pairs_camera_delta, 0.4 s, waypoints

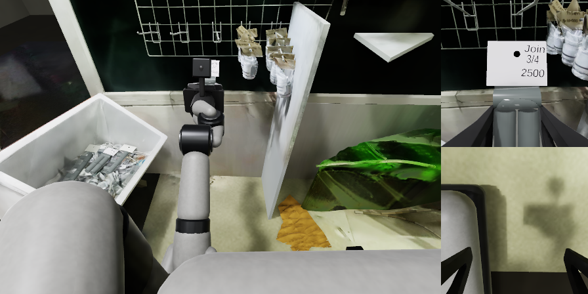R 380 414 607, 11 59 80, 99 -9 -7, 89. L -36 -172 622, 7 -65 75, 100 5 -5, 42. Base. Camera 1012, -2 -70 -72

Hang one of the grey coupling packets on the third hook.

R: position x=+0 y=+0 z=+0 rotation rx=-0.1 ry=+0.0 rz=+0.0 | L: position x=+12 y=-46 z=-33 rotation rx=+6.0 ry=-0.2 rz=-2.5 grip=-42 | base forward=+0 left=+0 turn_left=+0.0
